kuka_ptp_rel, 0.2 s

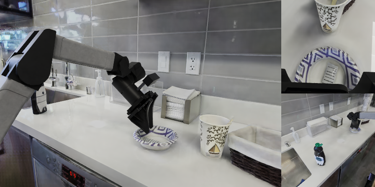R joints 4 124 111 -54 43 57, 491 -56 53, 33 -66 -67, -89 -46 1, 44. Camera 70 -452 304, 68 70 -22, 72 -69 2

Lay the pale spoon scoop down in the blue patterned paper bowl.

PTP_REL {A1 -4.69, A2 -11.17, A3 -14.95, A4 18.65, A5 -6.93, A6 -12.34}
